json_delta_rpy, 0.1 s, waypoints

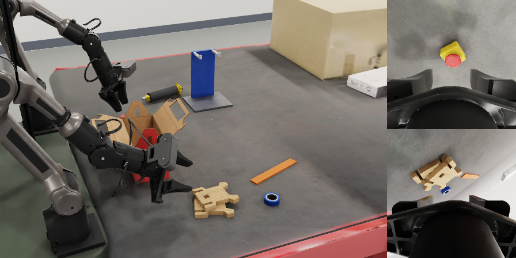R 276 -316 98, 85 -1 -53, 35 77 54, 59. L 256 191 76, 30 -21 -93, 58 81 0, 54. Camera -63 -1136 692, 35 81 -47, 92 -40 0

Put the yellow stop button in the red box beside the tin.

{"right": {"position": {"x": -0.1, "y": -0.3, "z": -0.4}, "rotation": {"roll": 0.3, "pitch": -0.2, "yaw": -0.4}, "grip": 0.70}, "left": {"position": {"x": 6.2, "y": -1.0, "z": -4.3}, "rotation": {"roll": 0.0, "pitch": -0.2, "yaw": 0.2}, "grip": 0.62}}
